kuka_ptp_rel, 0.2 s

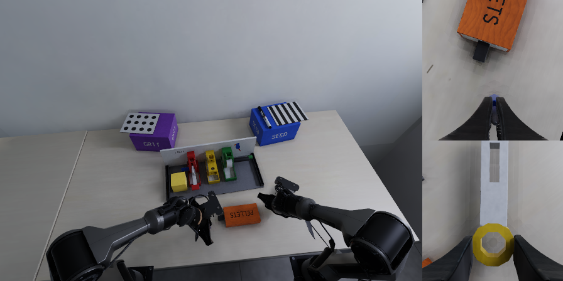R joints 34 85 -30 -30 36 93, 221 -234 48, 29 -18 -94, -57 -82 -2, 37. L joints -53 87 -43 -14 33 27, 165 40 89, 12 -33 -94, -94 -35 0, 5. Camera -77 17 874, 62 -1 -79, -6 -100 -3

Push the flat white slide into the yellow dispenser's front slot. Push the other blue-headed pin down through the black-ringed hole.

R: PTP_REL {A1 0.03, A2 0.10, A3 -0.03, A4 -0.05, A5 0.01, A6 0.05}
R: GRIP(10.7)
L: PTP_REL {A1 -0.02, A2 -0.06, A3 -0.01, A4 0.03, A5 0.04, A6 -0.01}
L: GRIP(0.0)
